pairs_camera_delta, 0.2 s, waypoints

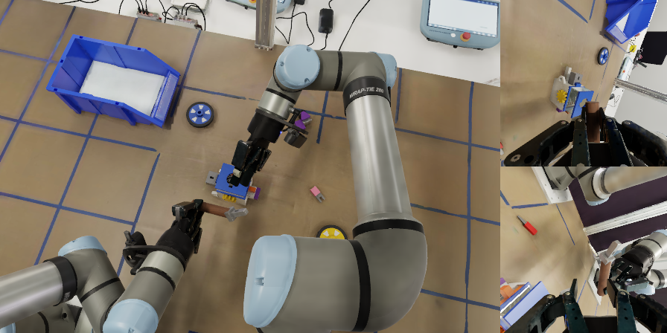R -23 35 761, -42 90 13, -42 -6 -91, 49. L -120 96 760, 23 -52 82, -12 -85 -51, 22. Camera 972, 0 -31 -95

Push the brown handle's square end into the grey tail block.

R: position x=-7 y=-4 z=-16 rotation rx=-9.2 ry=+0.2 rz=+2.0 grip=+1 | L: position x=+0 y=+0 z=+0 grip=-22
